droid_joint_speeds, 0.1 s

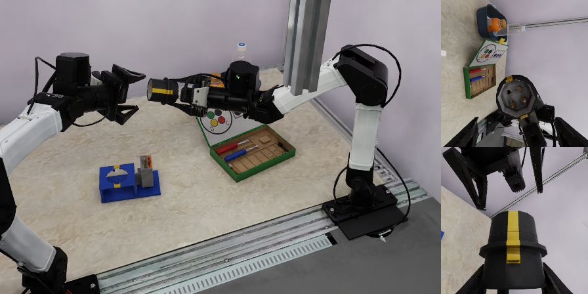R joints 52 94 55 42 -7 -57, 301 13 283, 52 85 4, 45 -32 83, 56. L joints -35 72 65 -14 26 -77, 283 104 316, 42 -84 -33, 9 -32 94, 79. Camera -643 245 909, 72 -27 -64, -36 -93 -1

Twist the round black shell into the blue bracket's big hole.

[0.02, -0.03, -0.05, 0.01, 0.09, 0.00, 0.84, -0.09, 0.21, 0.04, 0.20, -0.08, -0.03, 0.15]
